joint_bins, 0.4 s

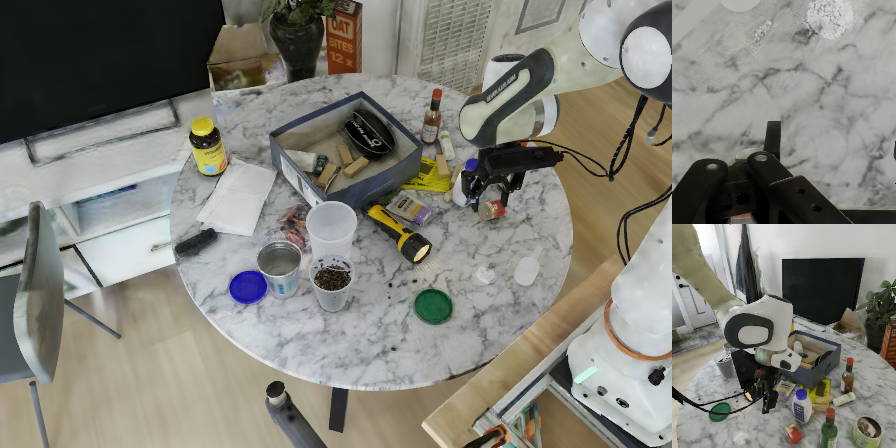R joints -6 12 -10 -142 8 138 3, 388 -107 142, -25 12 -96, 44 90 -1, 66. Camera -15 657 1091, 48 -38 -79, -62 -79 0

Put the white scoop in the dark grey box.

121 117 121 102 133 144 131 190
